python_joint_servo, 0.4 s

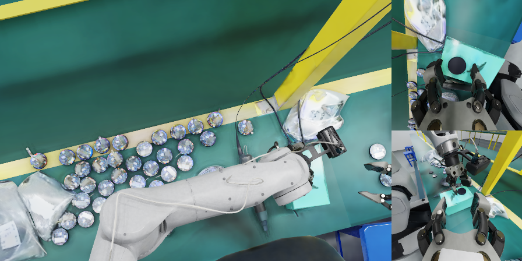R joints -55 13 -5 -97 -61 -22 -72, 208 -360 215, 48 86 -18, 87 -49 0, 60. L joints 20 -105 7 -71 25 12 -54, 281 -258 119, 10 -43 -90, -97 -24 0, 62. Camera 235 35 1176, 18 -5 -98, -24 -97 0
right.servo_j([-0.952, 0.230, -0.082, -1.698, -1.070, -0.377, -1.259])
right.gripper.move(0.060)
left.servo_j([0.342, -1.832, 0.116, -1.237, 0.437, 0.211, -0.946])
left.gripper.move(0.062)

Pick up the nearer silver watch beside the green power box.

right.servo_j([-0.921, 0.312, 0.018, -1.871, -1.042, -0.417, -0.938])
right.gripper.move(0.093)
left.servo_j([0.350, -1.636, -0.013, -1.447, 0.383, 0.202, -0.968])
